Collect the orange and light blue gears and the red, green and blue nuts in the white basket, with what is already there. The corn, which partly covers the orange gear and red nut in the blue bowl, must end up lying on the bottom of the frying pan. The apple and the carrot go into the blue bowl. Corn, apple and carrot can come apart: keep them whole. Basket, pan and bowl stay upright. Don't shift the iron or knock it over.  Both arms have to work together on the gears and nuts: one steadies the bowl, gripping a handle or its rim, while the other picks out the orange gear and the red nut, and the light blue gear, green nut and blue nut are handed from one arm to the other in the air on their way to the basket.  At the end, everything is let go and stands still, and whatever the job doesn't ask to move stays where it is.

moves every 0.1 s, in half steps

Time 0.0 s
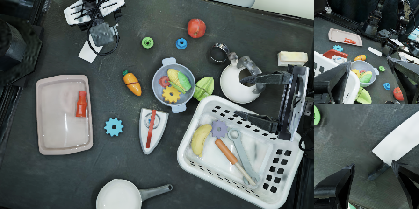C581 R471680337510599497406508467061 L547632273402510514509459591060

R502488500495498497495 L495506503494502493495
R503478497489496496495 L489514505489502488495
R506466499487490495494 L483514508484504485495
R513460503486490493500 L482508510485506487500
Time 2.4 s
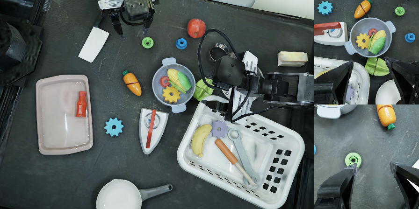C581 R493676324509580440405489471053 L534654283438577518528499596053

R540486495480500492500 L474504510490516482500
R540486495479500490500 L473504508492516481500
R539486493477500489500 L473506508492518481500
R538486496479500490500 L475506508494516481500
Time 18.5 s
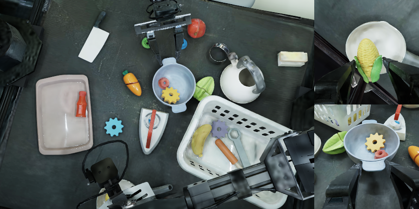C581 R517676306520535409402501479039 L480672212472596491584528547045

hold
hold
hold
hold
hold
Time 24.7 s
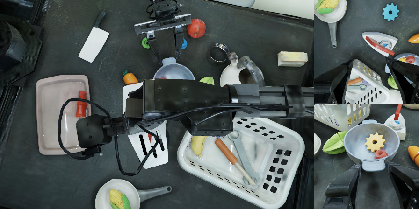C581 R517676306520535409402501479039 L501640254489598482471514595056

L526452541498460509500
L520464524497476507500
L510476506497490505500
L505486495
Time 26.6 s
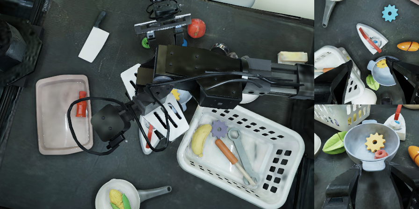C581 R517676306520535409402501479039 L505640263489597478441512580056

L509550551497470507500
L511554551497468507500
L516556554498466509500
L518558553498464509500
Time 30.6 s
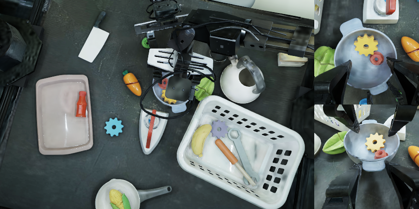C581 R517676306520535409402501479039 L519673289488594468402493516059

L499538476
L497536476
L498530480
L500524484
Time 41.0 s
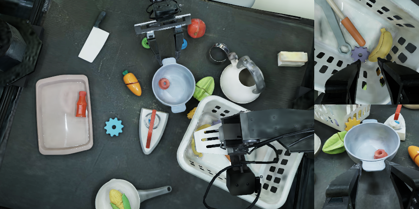C581 R517676306520535409402501479039 L548664252504599490401503490027

hold
L500500500500500500507
hold
L500500500500500500507
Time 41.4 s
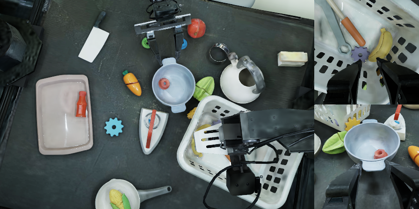C581 R517676306520535409402501479039 L548664252504599490401503490024

hold
L500500500500500500507
hold
L500500500500500500507
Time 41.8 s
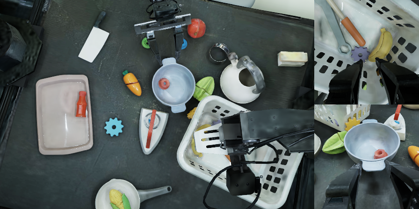C581 R517676306520535409402501479039 L548664252504599490401503490021

hold
L500500500500500500507
hold
L500500500500500500507
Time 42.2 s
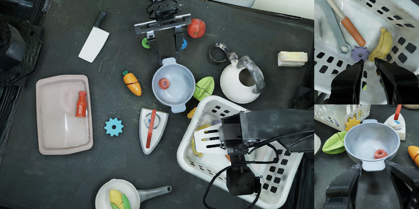C581 R517676306520535409402501479039 L548664252504599490401503490017

hold
L500500500500500500507
hold
L500500500500500500507
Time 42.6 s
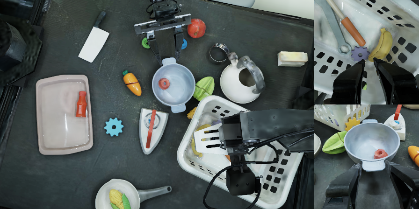C581 R517676306520535409402501479039 L548664252504599490401503490013

hold
L500500500500500500507
hold
L500500500500500500507
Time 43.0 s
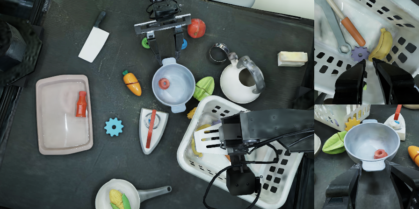C581 R517676306520535409402501479039 L548664252504599490401503490010

hold
L500500500500500500507
hold
L500500500500500500507
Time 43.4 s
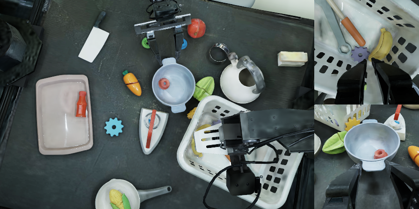C581 R517676306520535409402501479039 L548664252504599490401503490007

hold
L500500500500500500507
hold
L500500500500500500507
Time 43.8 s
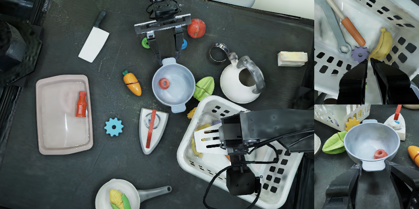C581 R517676306520535409402501479039 L548664252504599490401503490003

hold
L500500500500500500507
hold
L500500500500500500507
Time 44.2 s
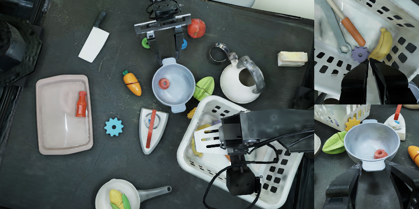C581 R517676306520535409402501479039 L548664252504599490401503490000

hold
hold
L490472512494484501540
L479444527488468503540
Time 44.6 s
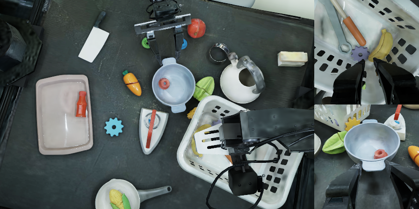C581 R517676306520535409402501479039 L548662252505599489402503483023

L463438547486464501540
L452448562483468498527
L462468549487478497514
L458484552485478495500
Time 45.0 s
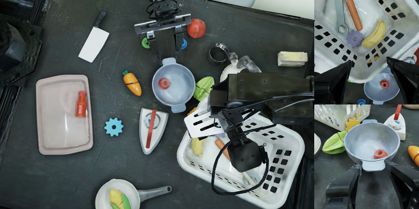C581 R517676306520535409402501479039 L543654261508598483406502465059

L453494556482472494500
L461498548484480493500
L462500551483480496500
L455500555479470497500
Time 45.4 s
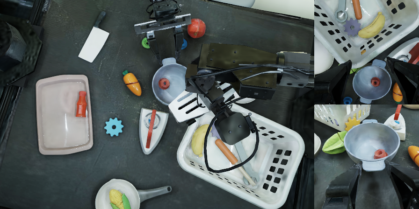C581 R517676306520535409402501479039 L535653270516595474415500448059

L459516554474466494500
L466530551474468492500
L480524529482482494500
L490526512482482494500
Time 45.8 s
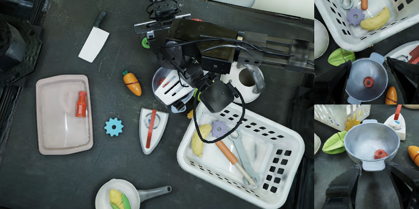C581 R517676306520535409402501479039 L531658277526590466425496434059

L495528505480478492500
L498528502482482492500
L499522504486488493500
L499518504489490496500
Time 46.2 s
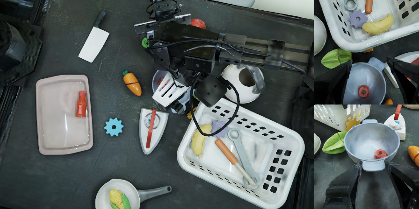C581 R517676306520535409402501479039 L531663276535585461433493426059

L499518506491492498500
L497514505494494499500
L497514505494496499500
L499512506494496499500
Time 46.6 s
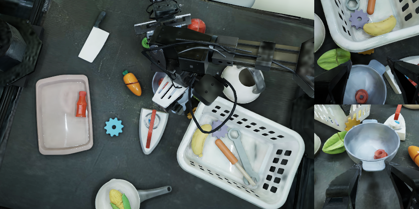C581 R517676306520535409402501479039 L531666276538583459436491423059

L499512506493494497500
L499510504493496497500
L497502507
L495498507
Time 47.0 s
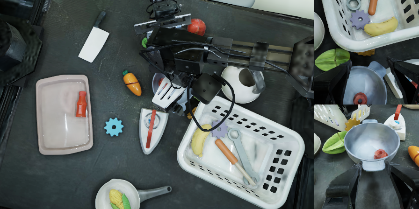C581 R517676306520535409402501479039 L531668276540581458438490422059

L495498507
L498498509
L497496507
L497498507
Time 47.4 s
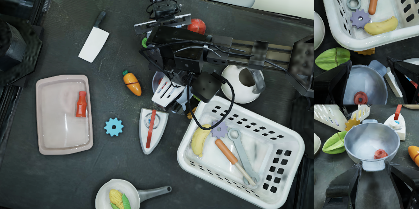C581 R517676306520535409402501479039 L531668276540581458438490422059

hold
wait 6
L504504499502500498500
L508510498501502496500
L510512500501502494500
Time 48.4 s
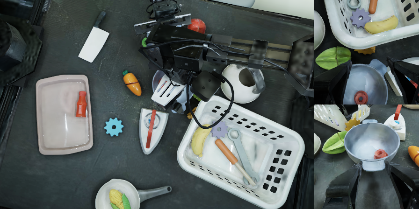C581 R517676306520535409402501479039 L531668277540581457438490422059

L514516499498502492500
L518518498498502490500
L520518498500504490500
L516514498500504492500
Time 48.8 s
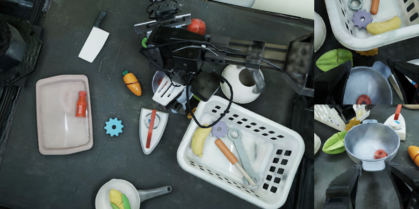C581 R517676306520535409402501479039 L532670277542580456437491423059

L515514495501502494500
L514516491
L514518491
L516516490
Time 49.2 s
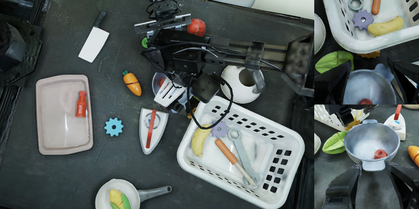C581 R517676306520535409402501479039 L534672276543579456436492424059

L516516488
L514514489
L513512487
L513512485
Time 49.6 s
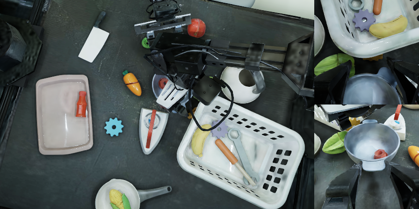C581 R517676306520535409402501479039 L535675276543579456435493424059

L511508485
L511508483
L513510485
L513508485
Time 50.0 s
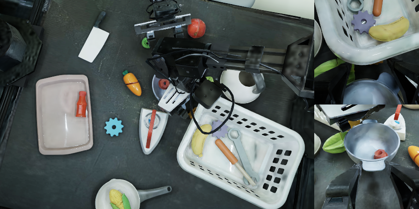C581 R517676306520535409402501479039 L536678274543578455435493424059

L513510487
L514510489
L512508489
L509504494
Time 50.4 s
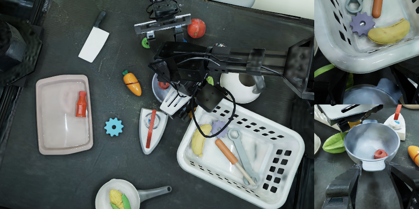C581 R517676306520535409402501479039 L537679272543578455435493424059

L500500500
L500500500
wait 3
L505504497
L511506493
L510506492
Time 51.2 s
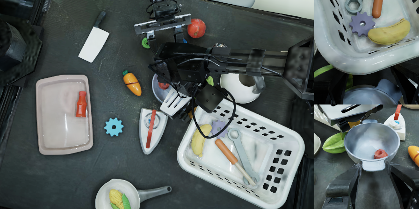C581 R517676306520535409402501479039 L537679272543578456435493424059

L511504493
L508502498
L506500499
L506500499
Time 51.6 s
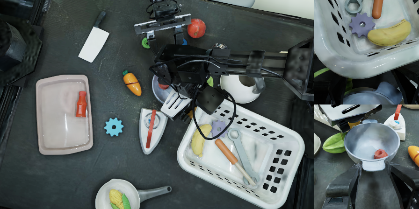C581 R517676306520535409402501479039 L538680271544578456435493424059

L506498499
L504498499
hold
hold
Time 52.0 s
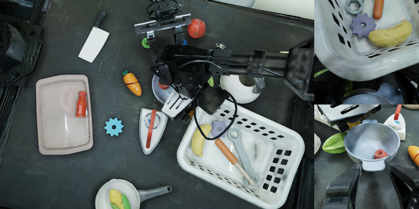C581 R517676306520535409402501479039 L538680271544579456435493424059

hold
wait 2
L500498500500502500495
L500498500498502500495
L500498500500502500492
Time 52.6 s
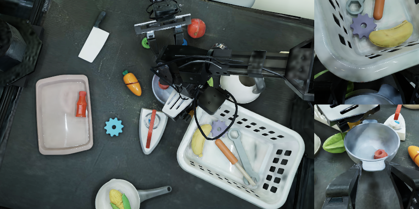C581 R517676306520535409402501479039 L538680271544578456436493424054

L500498500500500500492
L500500500500500500492
L500500500500500500492
L500500500500500500495
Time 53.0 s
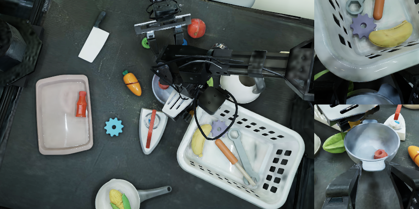C581 R517676306520535409402501479039 L538680271544579456436493424051

L500500500500500500495
L500500500500500500506
hold
hold
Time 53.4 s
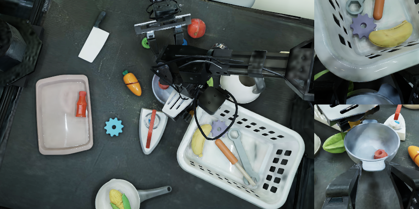C581 R517676306520535409402501479039 L538680271544579456436493424051

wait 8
L488488494490500500500
L479476488481500498500
L468470487475500497500
L466472485470500496500
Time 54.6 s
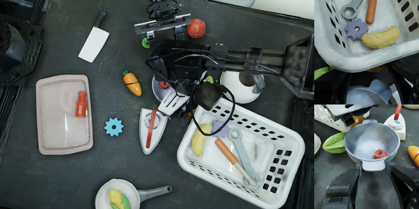C581 R517676306520535409402501479039 L535675269544573448436485425051

L466476487476502501500
L470480486483502508500
L472484484487502513500
L472484484487504515500
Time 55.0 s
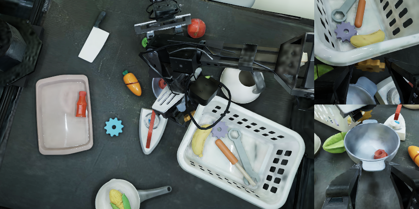C581 R517676306520535409402501479039 L531671266541568439436474428051

L470480484487504517500
L468476487490504519500
L470464494496504517500
L473456500501504514500
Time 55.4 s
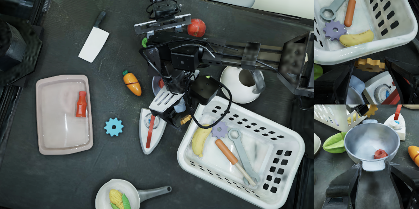C581 R517676306520535409402501479039 L528667264534568435437465430051

L475452506505504511500
L477452507506504509500
L482432504520506508500
L486412503533508511500
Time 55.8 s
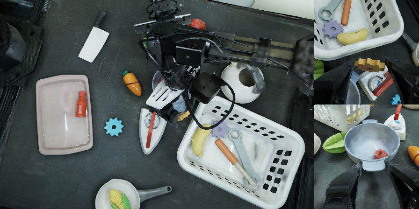C581 R517676306520535409402501479039 L525658266529574439436468430051

L517406486542506505500
L546412465543506499500
L569424452544504494500
L582434447544504494500
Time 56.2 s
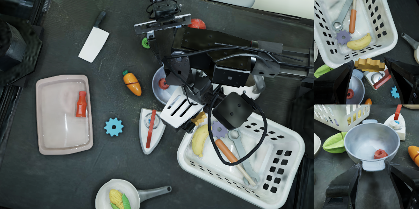C581 R517676306520535409402501479039 L534642261527587459432487428051

L589438447545504498500
L591438449544504503500
L556464465527500502500
L523488485513498501500
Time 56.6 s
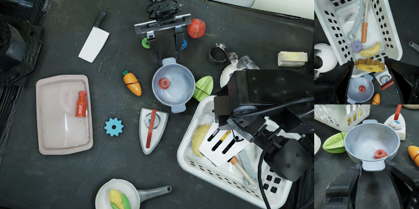C581 R517676306520535409402501479039 L547632253524595478431501428051

L502506500
L498508500
L496508501
L498510498
L498508498
L496508499
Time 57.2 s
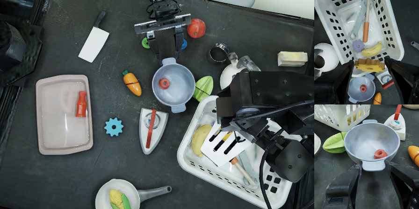C581 R517676306520535409402501479039 L547632254524595479430502428051

L498506498
L498504498
hold
hold
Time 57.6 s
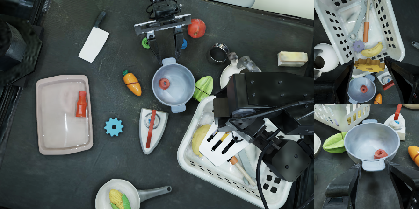C581 R517676306520535409402501479039 L547633254525595479430503428051

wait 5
L502504498
L504518489503502503500
L511542477507502503500
L521560467512502506500
L532574460514500509500
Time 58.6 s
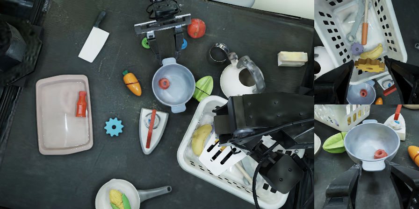C581 R517676306520535409402501479039 L549641249523596484429505430051

L542588458515500513500
L552598460516498515500
L560602464516498517500
L567602471515496519500
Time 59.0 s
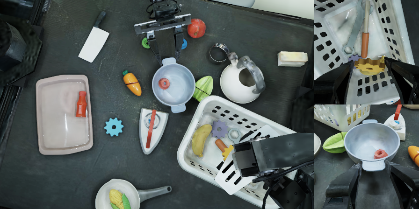C581 R517676306520535409402501479039 L556657242516598492429506430051

L571598478512494518500
L575590485510492518500
L570580493508492517500
L563566498505492513500
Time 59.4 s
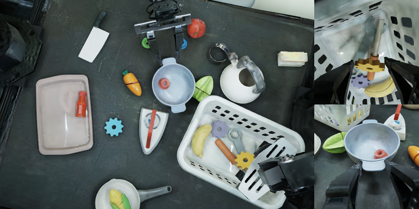C581 R517676306520535409402501479039 L569674238503600499431502427051

L552550503504492509500
L534532505501494506500
L517518504
L510508506
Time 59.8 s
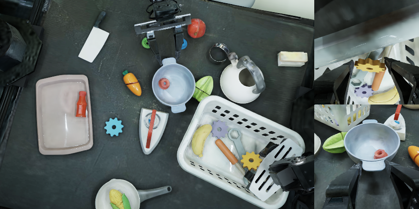C581 R517676306520535409402501479039 L573679238499600499433499425051

L507506505
L507504505
L505504505
L507504505
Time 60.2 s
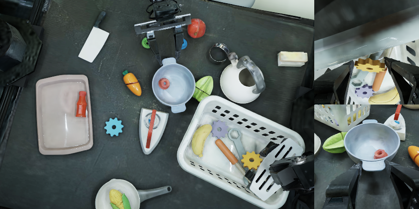C581 R517676306520535409402501479039 L574679238499600499433499425051

L505504503
hold
hold
hold
hold
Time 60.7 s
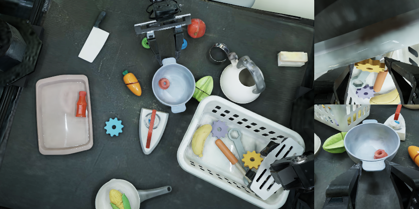C581 R517676306520535409402501479039 L574680239500600500434500425051

L500500500500500500514
L500500500500502500509
L500500500502500500506
hold
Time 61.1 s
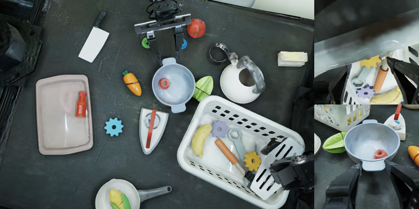C581 R517676306520535409402501479039 L574680239499600500434500425059

hold
hold
L498452500
L498406500
